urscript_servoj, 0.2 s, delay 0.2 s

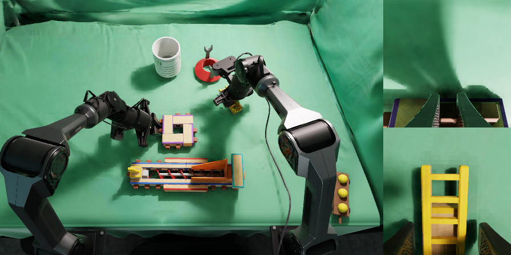R joints 17 127 -97 3 58 -15, 441 -152 25, 10 6 -99, 48 -88 0, 49. L joints -18 114 -65 -40 45 -77, 336 89 19, 0 -50 -87, 100 0 0, 13. Camera 0 0 851, 38 -2 -92, -2 -100 1
servoj([0.2973, 2.2155, -1.7004, 0.0498, 1.0094, -0.2661]) # right
rq_move(130) # right
servoj([-0.3226, 1.9877, -1.1430, -0.6921, 0.7872, -1.3492]) # left
rq_move(222) # left

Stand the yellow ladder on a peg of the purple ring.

servoj([0.2973, 2.2301, -1.6939, 0.0497, 0.9856, -0.2661]) # right
rq_move(255) # left
